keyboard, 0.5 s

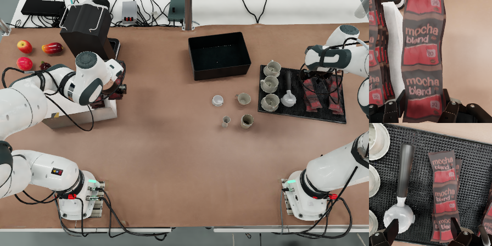R 622 1054 680, 2 100 -2, 100 -2 3, 81. L -335 986 577, -1 98 21, 100 0 4, 57. Camera 1187, -1 92 40, 100 1 0

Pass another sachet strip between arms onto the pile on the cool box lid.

R> d26 f6 w3 q3 L> a19 r1 w4 q3 x40
